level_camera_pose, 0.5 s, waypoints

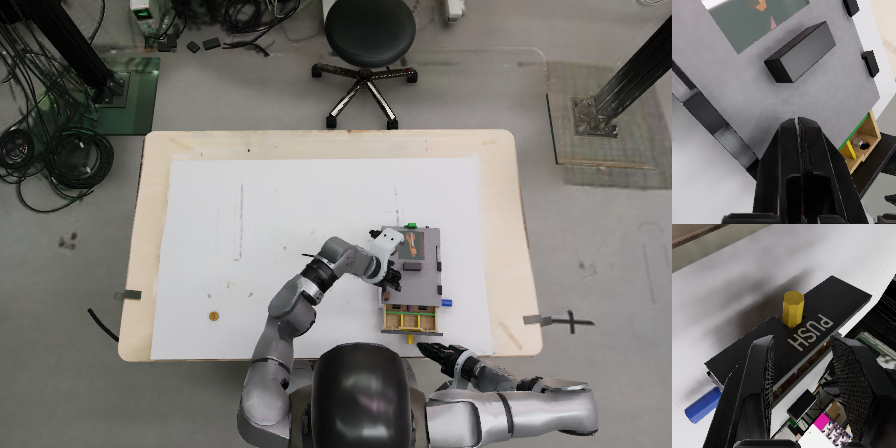R 204 1042 61, -65 63 43, -70 -71 -3, 30. L 148 1021 210, 60 80 -3, 66 -52 -53, 0. Camera 1115, 1 95 31, 100 -1 0
R551760265435563543430429497030 L537755303560580497566448447000

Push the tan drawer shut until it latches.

R551761264435564542429429498031 L537755303561580497566448447000
